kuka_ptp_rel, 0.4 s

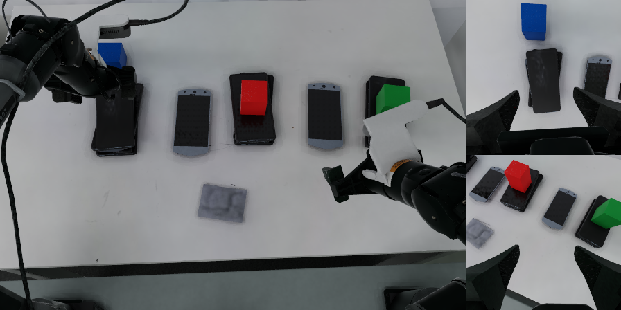R joints 25 61 -30 -6 31 7, 230 -199 115, 52 20 -83, 37 -93 1, 93. L joints -10 100 -75 -2 55 -11, 379 230 107, 22 -1 -98, 5 -100 2, 93. Camera -13 11 728, 40 -2 -92, -2 -100 1

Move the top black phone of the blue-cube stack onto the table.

R: GRIP(93.8)
L: PTP_REL {A1 0.03, A2 0.10, A3 -0.41, A4 -0.33, A5 0.48, A6 -0.08}
L: GRIP(93.5)
